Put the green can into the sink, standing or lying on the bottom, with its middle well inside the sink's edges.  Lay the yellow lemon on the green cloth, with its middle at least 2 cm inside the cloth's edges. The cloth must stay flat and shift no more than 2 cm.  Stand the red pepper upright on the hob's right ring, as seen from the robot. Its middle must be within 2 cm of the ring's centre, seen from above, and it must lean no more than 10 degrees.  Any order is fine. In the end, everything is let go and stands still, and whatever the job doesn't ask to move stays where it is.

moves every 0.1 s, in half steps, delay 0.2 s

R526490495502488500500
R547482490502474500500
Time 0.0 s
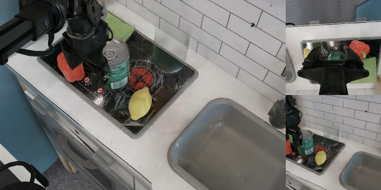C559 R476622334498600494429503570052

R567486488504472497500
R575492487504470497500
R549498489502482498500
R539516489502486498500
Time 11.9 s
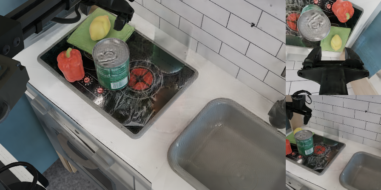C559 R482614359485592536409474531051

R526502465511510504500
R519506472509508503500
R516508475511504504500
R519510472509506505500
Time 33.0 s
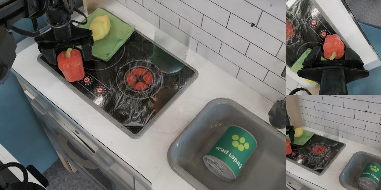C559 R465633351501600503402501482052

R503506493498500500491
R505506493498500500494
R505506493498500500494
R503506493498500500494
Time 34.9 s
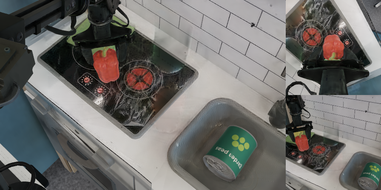C559 R484628347499600500402499479042

R543504502
R543508502
R541504505
R536500506
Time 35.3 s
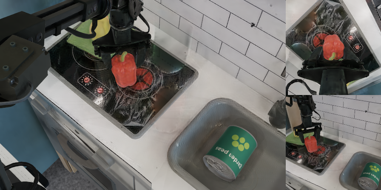C559 R491630346498600499402498480042

R526496508505500495500
R518498507
R513500506
R511504504
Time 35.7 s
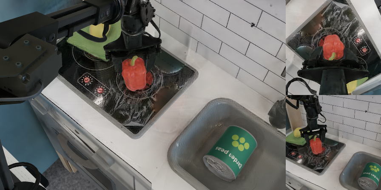C559 R495632346499600499402499480042

R511502504
R513502504
R513506502
R511502502
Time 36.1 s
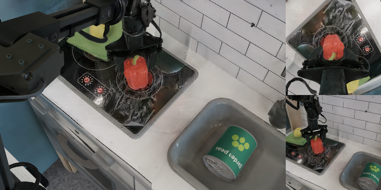C559 R496633347500600502402500480042

R508500501
R510500500
R510500500
R508500501
R508500501
R508500501
R506500499
R506500499
R504500501
hold
R502500500498502500514
R502500500500502500510
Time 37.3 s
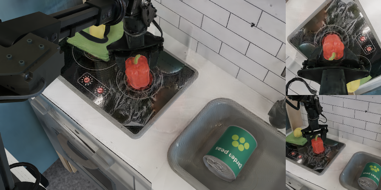C559 R496633347501600503402502480042

R502500500500500502506
R496492503
R496492503
R496496503
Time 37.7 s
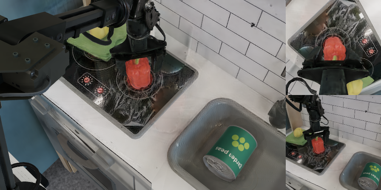C559 R498635346501600501402501481051

R496480503
R496464503
R498444500
R501422506
R501444506
R501476506
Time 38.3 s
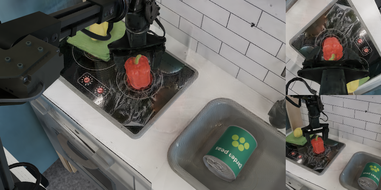C559 R497629345499600498402499481051

R498494502
R498496502
R498496502
R498496502
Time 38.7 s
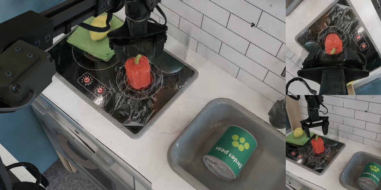C559 R497625346500600500402500481051

R498496502
R498496502
hold
hold
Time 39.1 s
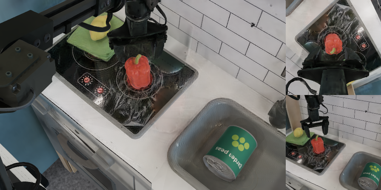C559 R497624346500600500402500481051

hold
hold
hold
hold
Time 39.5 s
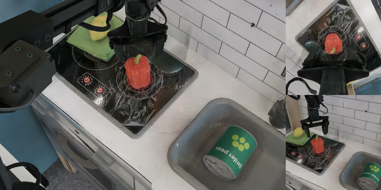C559 R497624346500600500402500481051

hold
hold
hold
hold
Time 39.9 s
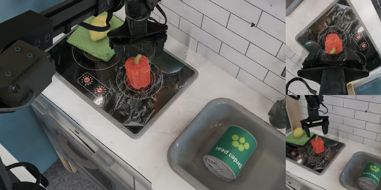C559 R497624346500600500402500481051

done
